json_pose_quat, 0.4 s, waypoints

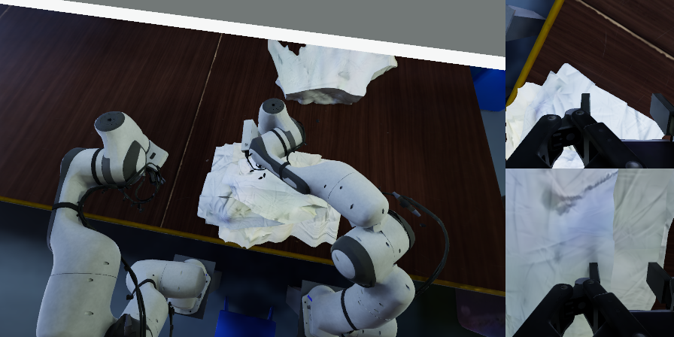R 556 55 271, 1 1 -100, 100 10 1, 53. L 339 428 396, 0 1 -100, 87 50 0, 63. Camera 82 29 1218, 38 7 -92, 18 -98 0
{"right": {"position": [0.556, 0.055, 0.271], "rotation": [0.002, 0.671, 0.741, 0.007], "gripper": 0.053}, "left": {"position": [0.339, 0.428, 0.396], "rotation": [0.003, -0.500, -0.866, -0.003], "gripper": 0.063}}

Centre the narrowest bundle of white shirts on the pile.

{"right": {"position": [0.547, 0.044, 0.361], "rotation": [0.001, 0.660, 0.751, 0.002], "gripper": 0.062}, "left": {"gripper": 0.062}}
